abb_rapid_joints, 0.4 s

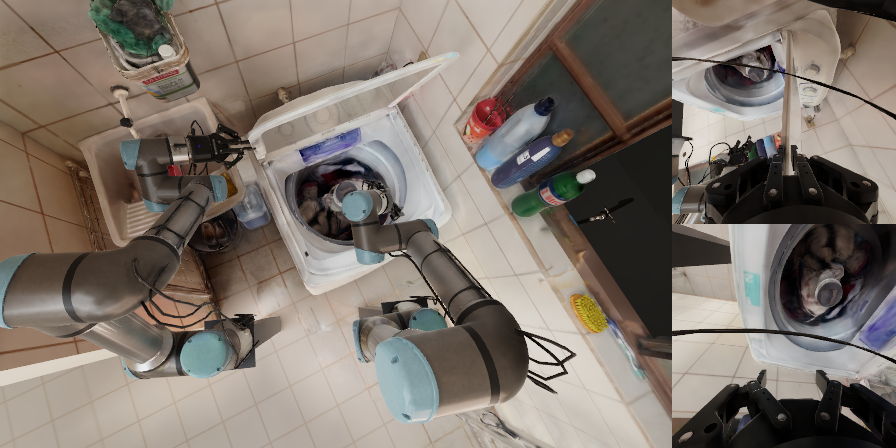R joints 95 -91 139 -155 -124 61, 416 -282 17, 29 -54 -79, 88 47 0, 79. L joints 87 -68 113 -172 -154 -291, 578 162 147, 21 -91 -35, 95 11 30, 15. Camera 102 -8 993, 24 -7 -97, -10 -99 5
T_ROB_R: MoveAbsJ [94.6,-91.0,138.9,-155.2,-124.1,61.3], vmax, fine, tool0;
T_ROB_R: g_MoveTo 79.1;
T_ROB_L: MoveAbsJ [86.8,-68.1,113.3,-172.0,-154.4,-290.7], vmax, fine, tool0;
T_ROB_L: g_MoveTo 14.8;

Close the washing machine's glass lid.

T_ROB_R: MoveAbsJ [76.7,-119.6,135.7,-135.9,-116.5,37.8], vmax, fine, tool0;
T_ROB_R: g_MoveTo 78.8;
T_ROB_L: MoveAbsJ [84.5,-70.3,120.9,-183.7,-150.7,-289.9], vmax, fine, tool0;
